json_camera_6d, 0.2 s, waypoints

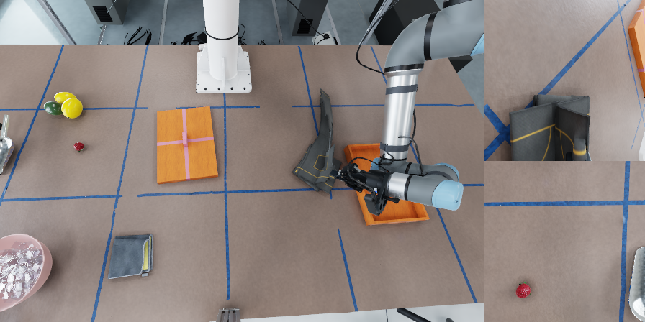R -763 -96 675, 7 37 93, -100 6 5, 88. L 336 48 810, -66 -13 74, -50 -66 -56, 12. Camera 825, 4 -42 -91
{"right": {"position": [-0.763, -0.096, 0.675], "rotation": [0.038, 0.928, -0.371, -0.997, 0.062, 0.054], "gripper": 0.088}, "left": {"position": [0.336, 0.048, 0.810], "rotation": [-0.567, 0.737, -0.368, -0.499, -0.663, -0.558], "gripper": 0.012}}

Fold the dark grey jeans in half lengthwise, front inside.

{"right": {"position": [-0.763, -0.096, 0.675], "rotation": [0.038, 0.928, -0.371, -0.997, 0.063, 0.054], "gripper": 0.088}, "left": {"position": [0.336, 0.049, 0.810], "rotation": [-0.561, 0.738, -0.375, -0.495, -0.662, -0.563], "gripper": 0.000}}
